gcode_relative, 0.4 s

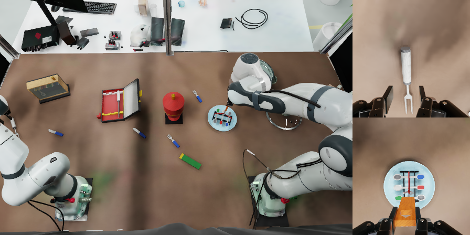R 417 -330 221, -1 -1 -100, -94 34 1, 31. L 398 1005 73, -30 -18 -94, 52 -86 0, 44. Camera -150 -28 1208, 44 -1 -90, -1 -100 0

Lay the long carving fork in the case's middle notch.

T1 G91 G1 X-1.1 Y-0.2 Z-18.2 A0.0 B0.0 C0.0 S0.0
T2 G91 G1 X3.5 Y3.3 Z-46.0 A0.2 B-0.1 C-0.1 S43.5
